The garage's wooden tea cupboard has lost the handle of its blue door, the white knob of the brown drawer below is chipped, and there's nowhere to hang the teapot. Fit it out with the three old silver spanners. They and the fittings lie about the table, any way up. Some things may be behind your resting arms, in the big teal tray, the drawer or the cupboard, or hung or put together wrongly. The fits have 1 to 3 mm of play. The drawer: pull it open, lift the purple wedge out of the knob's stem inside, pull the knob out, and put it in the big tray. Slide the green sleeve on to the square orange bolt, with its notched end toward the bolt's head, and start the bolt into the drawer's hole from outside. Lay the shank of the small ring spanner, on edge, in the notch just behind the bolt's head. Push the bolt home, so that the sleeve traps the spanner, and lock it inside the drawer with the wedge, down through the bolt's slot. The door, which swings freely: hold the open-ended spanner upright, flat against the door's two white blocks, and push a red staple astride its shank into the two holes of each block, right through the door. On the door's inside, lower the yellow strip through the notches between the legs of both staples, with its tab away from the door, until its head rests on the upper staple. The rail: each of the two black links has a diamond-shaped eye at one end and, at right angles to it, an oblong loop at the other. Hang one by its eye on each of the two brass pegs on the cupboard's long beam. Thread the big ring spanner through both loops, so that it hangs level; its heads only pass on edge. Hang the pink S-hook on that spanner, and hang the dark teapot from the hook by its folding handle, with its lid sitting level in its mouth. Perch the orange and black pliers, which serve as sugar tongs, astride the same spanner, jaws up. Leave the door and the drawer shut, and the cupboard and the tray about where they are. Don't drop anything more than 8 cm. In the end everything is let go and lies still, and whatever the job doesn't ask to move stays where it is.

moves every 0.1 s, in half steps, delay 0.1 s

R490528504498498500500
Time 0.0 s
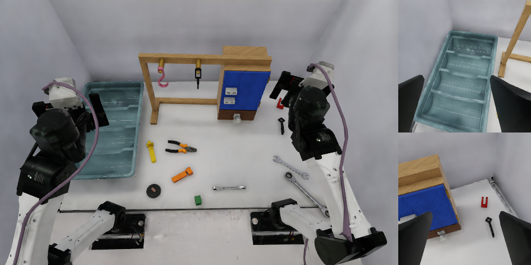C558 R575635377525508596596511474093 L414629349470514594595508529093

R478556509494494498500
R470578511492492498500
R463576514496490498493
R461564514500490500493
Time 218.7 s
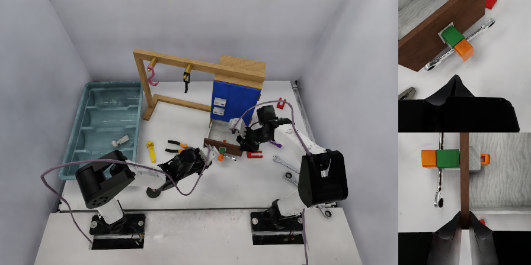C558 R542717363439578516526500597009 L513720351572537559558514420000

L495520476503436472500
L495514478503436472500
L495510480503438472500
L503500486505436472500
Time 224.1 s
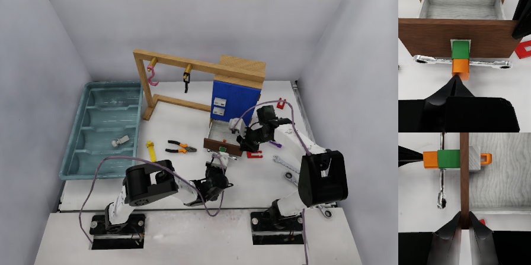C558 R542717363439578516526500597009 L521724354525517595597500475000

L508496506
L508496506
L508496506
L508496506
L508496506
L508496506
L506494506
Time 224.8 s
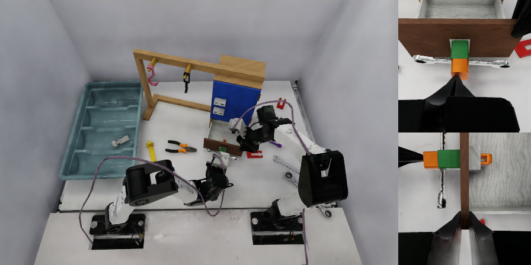C558 R542717363439578516526500597009 L521724354525518595597501475000

L504496506
L504496506
L499492486
L494490466
L490490448
L483486431
R500500500500500500537 L479486441
R500500500500500500537 L478482461500496494500
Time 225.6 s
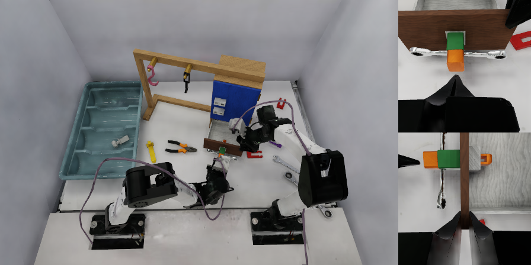C558 R542717363439578516526500597011 L522724349527519595596502472000

R500500502502500500532 L481484483500494494500
R497498516508500502500 L480488491500494496500
R497496520510500502500 L480488491500494496500
R497498520508500502500 L482488491502494496500
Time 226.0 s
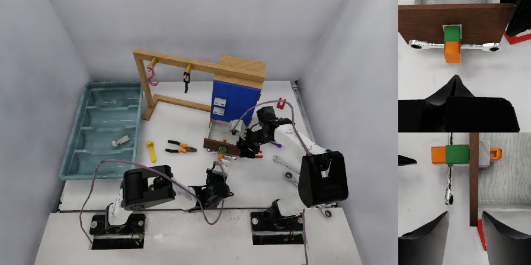C558 R543718360440579513526504597045 L522724347528519594596501472000

R497498518508500502500 L482486491502496496500
R497498518510500502500 L482486491502496496500
R497498520510500502500 L484486491502496496500
R511480516510500502500 L484486491502496496500
R525462513510500502500 L484484491502496496500
R536446508508502502500 L484486491502496496500
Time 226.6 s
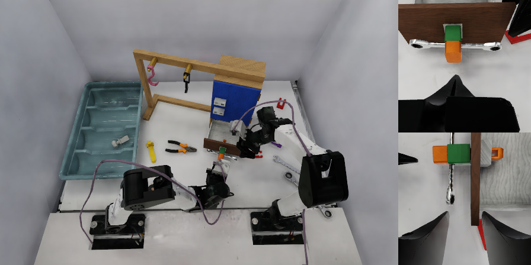C558 R544717359440579512526505597045 L522724347527519594596501472000

R543434512508504504500 L484486491502496496500
R539444518502516506500 L484484491502496496500
R535462518494528508500 L484484491502496496500
R529482519488538509500 L484486491502496496500
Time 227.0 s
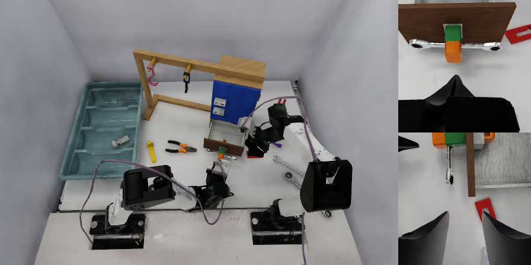C558 R551711358441580515531506595045 L522724347527519594596501472000

R523488523484544511500 L484486491502496496500
R519490529484550511500 L484486491502496496500
R521492531484552511500 L484484491502496496500
R522494533484554511500 L484484491502496496500
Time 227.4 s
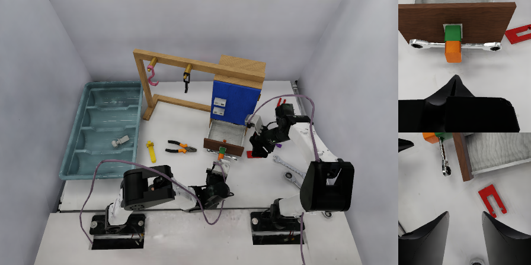C558 R556711357443580517548516586045 L521724347527519594596501472000

R524496535484554509500 L486486491502496496500
R526500537484556509500 L490488490
R526502539484556509500 L490492490
R528504541484556507500 L490492492
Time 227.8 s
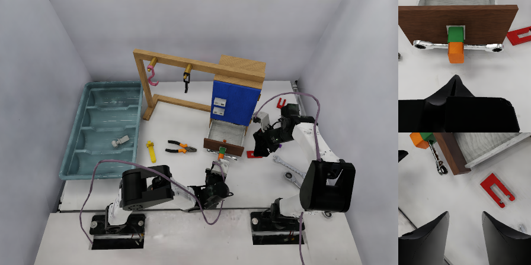C558 R559710357444580521566528570045 L521723347526518595596501473000

R530506541484556507500 L490492492
R530510541482556507500 L490492492
R532510543482556505500 L492492490
R530510543482556505500 L492492490
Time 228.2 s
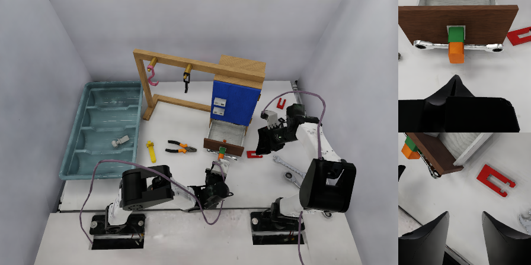C558 R562711358447581525579538548045 L521723347526518595596501473000

R530508543484556505500 L492492492
R532506547484556505500 L494492494
R534506546486556505500 L494494494
R534506548484556505500 L494494494
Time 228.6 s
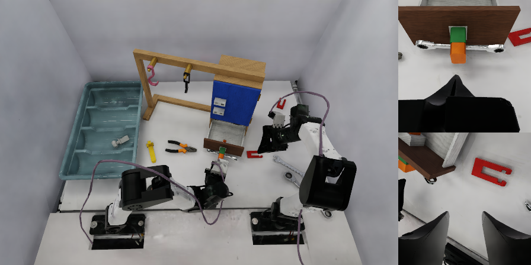C558 R565712358450583526587545522045 L520723347526518595597501474000

R534504550486556505500 L494494494
R534502552486556505500 L494494494
R537500554488556505500 L494494494
R537500556488556503500 L496494494
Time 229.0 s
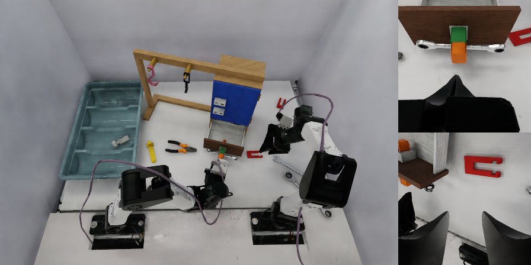C558 R568713359454585527587549495045 L520723347525518595597501474000

R539500556488558503500 L498494494
R539502556488558503500 L500498496
R541502556486558503500
R541504556486558503500
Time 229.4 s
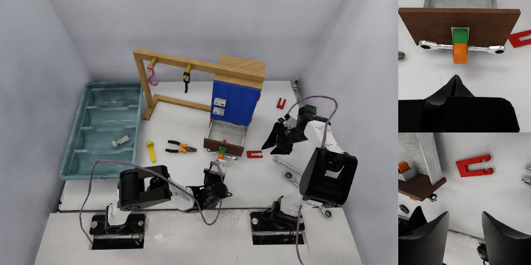C558 R571713360458586527581549469045 L519722346525518595597500475000

R541504556486556503500 L500502498
R540506552486558503500
R542506552486558501500
R544506552486558501500
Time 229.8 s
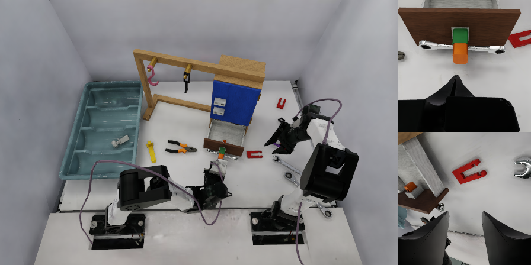C558 R575714363462588527569547445045 L519722346525518595597500475000

R546506552486558501500
R546508550484558501500
R546510548484558501500
R546510546482558501500
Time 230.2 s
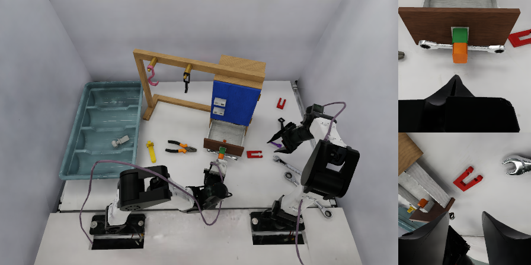C558 R578715365466590526552541425045 L519722346525518595597500474000

R548512544482558501500
R550512544482558499500
R550514544482558499500
R550514542482558499500
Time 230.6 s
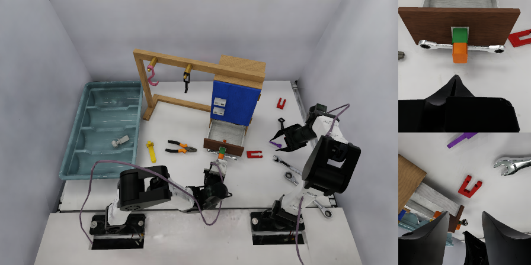C558 R582716367470592524531533411045 L519722346525518595597500474000

R552516540482560499500
R554518538482558497500
R554518536482558497500
R556520535482558497500
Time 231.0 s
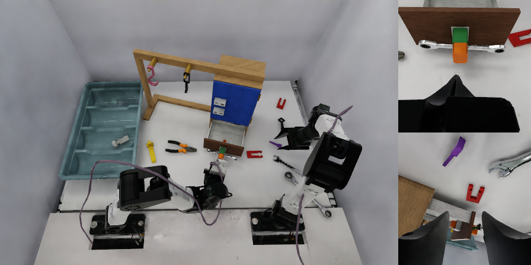C558 R587718369473594520508523403045 L519722346525518595597500474000

R556522533480558497500
R556524531480556495500
R553522530482552495500
R549520528486546493500
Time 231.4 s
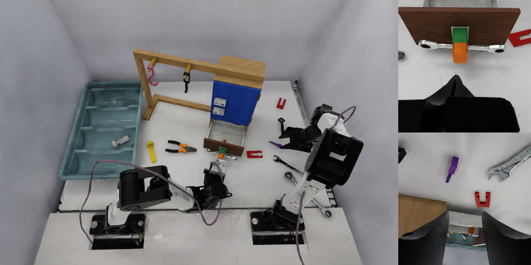C558 R591720371476596515485512402045 L519722346525518595597500474000

R543516526490536492500
R541516526492532492500
R539516524492530492500
R541518524492530492500
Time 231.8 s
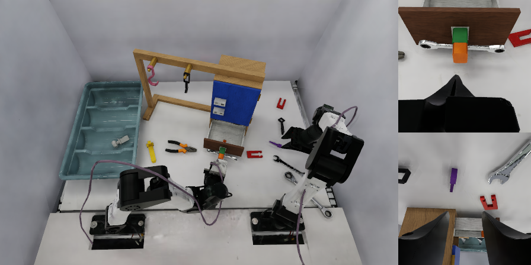C558 R594721371478597512470505405045 L519722346525518595597500474000

R543518524492532492500
R539516524494526492500
R535512522496520492500
R529510521498514492500
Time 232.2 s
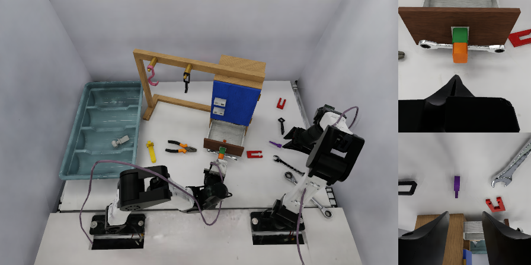C558 R596723372479597510461501408045 L519722346525518595597500474000

R527510521500510492500
R527510521502508492500
R527510521502508492500
R527510521502506492500
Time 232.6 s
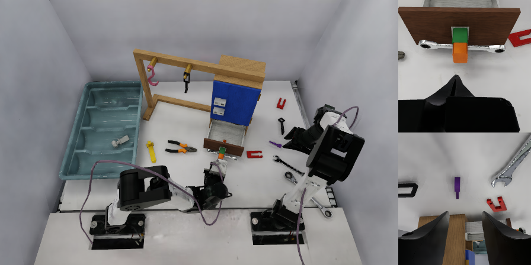C558 R597723372479597510459500409045 L519722346525518595597500474000

R525510521502506492500
R525510521502506492500
R525510521502506492500
R525510521502506492500
R525510521502506492500
R523508519502506492500
R517506515502504494500
R513502511504504496500
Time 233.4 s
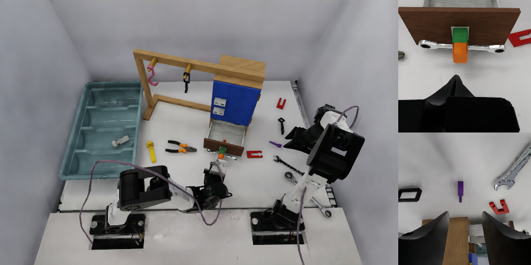C558 R598724373481598509457500410045 L519722346525518595597500474000

R508500510
R506500510
R506500508
R504500508
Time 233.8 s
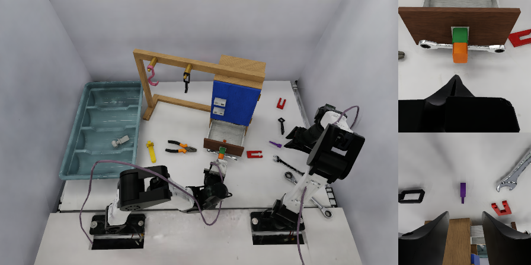C558 R599724373482598509456500410045 L519722346525518595597500474000

R504500508
R504500508
R504500508
R504500508
R504500506
R502500506
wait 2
